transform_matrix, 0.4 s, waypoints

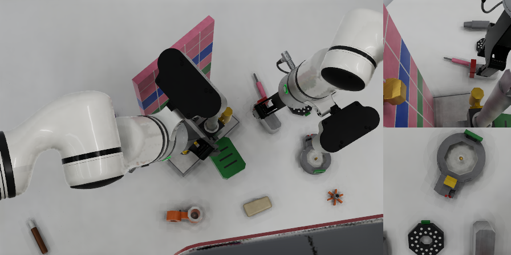R 410 -140 56, 24 9 -97, -37 93 -1, 37. L 352 -1 139, 32 -39 -86, -84 -54 -6, 40. Camera 100 55 831, 35 -6 -93, -16 -99 0
right matrix: -0.896 -0.371 0.243 0.410 -0.359 0.929 0.091 -0.140 -0.259 -0.005 -0.966 0.056; gripper: 0.037
left matrix: 0.444 -0.839 0.315 0.352 -0.743 -0.541 -0.394 -0.001 0.501 -0.059 -0.863 0.139; gripper: 0.040

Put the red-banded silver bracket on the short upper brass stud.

right matrix: -0.899 -0.362 0.248 0.406 -0.350 0.932 0.090 -0.141 -0.264 -0.006 -0.965 0.042
left matrix: 0.442 -0.839 0.317 0.352 -0.744 -0.540 -0.393 -0.001 0.501 -0.062 -0.863 0.139; gripper: 0.041
